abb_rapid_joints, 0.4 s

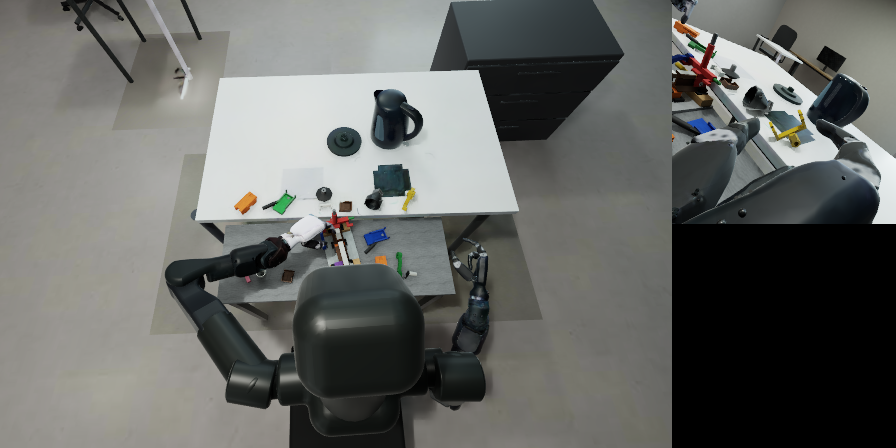R joints 9 -13 -33 -16 9 -10 14, 355 -360 156, 75 66 -2, 57 -64 51, 46, tips -1 94 169, -4 160 182, -10 98 117, -31 99 119, -48 100 120. L joints -65 51 -85 -17 -5 14 17, 415 53 114, -4 -52 -85, 69 -63 35, 37, tips -7 109 158, -6 170 168, 8 110 110, 33 113 109, 41 114 111. Camera 40 24 1092, 40 1 -92, -2 -100 -2
T_ROB_R: MoveAbsJ [8.9,-13.4,-33.3,-16.1,8.8,-9.6,13.7], vmax, fine, tool0;
T_ROB_R: g_MoveTo 45.9;
T_ROB_R: Set_thumb [-0.6,94.1,168.6];
T_ROB_R: Set_index [-4.0,160.2,182.0];
T_ROB_R: Set_middle [-9.6,97.7,117.0];
T_ROB_R: Set_ring [-30.6,98.9,118.9];
T_ROB_R: Set_little [-47.8,100.4,120.4];
T_ROB_L: MoveAbsJ [-64.5,50.8,-85.5,-17.1,-5.1,14.4,17.4], vmax, fine, tool0;
T_ROB_L: g_MoveTo 37.2;
T_ROB_L: Set_thumb [-7.3,109.2,158.4];
T_ROB_L: Set_index [-6.4,170.2,167.6];
T_ROB_L: Set_middle [7.8,109.5,109.6];
T_ROB_L: Set_ring [32.7,112.7,109.3];
T_ROB_L: Set_little [41.3,114.3,110.9];

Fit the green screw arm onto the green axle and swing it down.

T_ROB_R: g_MoveTo 50.1;
T_ROB_R: Set_thumb [-0.6,94.7,168.4];
T_ROB_L: MoveAbsJ [-74.0,40.5,-90.2,-18.3,2.7,21.1,10.5], vmax, fine, tool0;
T_ROB_L: g_MoveTo 34.6;
T_ROB_L: Set_thumb [-7.3,110.0,158.2];
T_ROB_L: Set_index [-6.4,170.6,167.6];
